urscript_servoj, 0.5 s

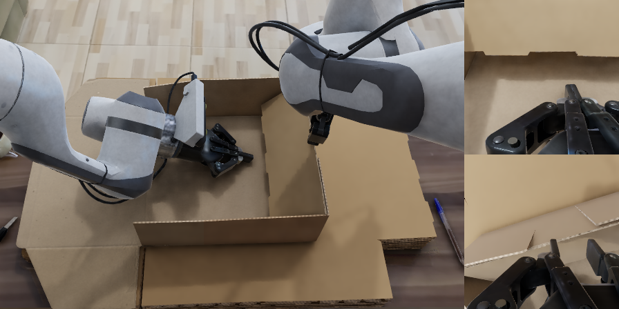R joints 42 -3 -32 -133 -2 132 -64, 498 -217 209, 1 1 -100, -96 27 -1, 35. L joints 16 46 -43 -115 -77 147 -37, 527 -98 71, 1 -90 -43, -100 -3 2, 0. Camera -5 -22 899, 55 -4 -84, -1 -100 5
servoj([0.7324, -0.0572, -0.5606, -2.3145, -0.0305, 2.2957, -1.1221]) # right
rq_move(152) # right
servoj([0.2808, 0.8033, -0.7502, -2.0014, -1.3480, 2.5652, -0.6397]) # left
rq_move(255) # left

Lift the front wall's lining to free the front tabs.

servoj([0.7247, -0.0443, -0.5564, -2.2915, -0.0327, 2.2664, -1.1190]) # right
rq_move(154) # right
servoj([0.2810, 0.7963, -0.7619, -2.0017, -1.3730, 2.5811, -0.6171]) # left
